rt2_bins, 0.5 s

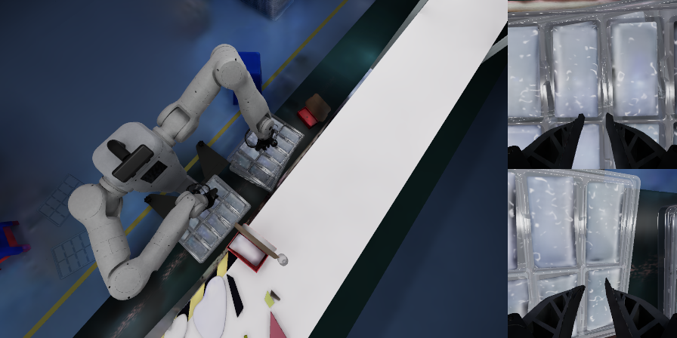R 219 63 138, 3 31 -95, -1 95 31, 26. L 255 471 144, 18 5 -98, 1 -100 -4, 26. Camera 468 90 1224, -17 21 -96, 77 64 0

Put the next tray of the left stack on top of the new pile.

0 129 152 129 129 127 131 173 127 152 128 127 129 129 175
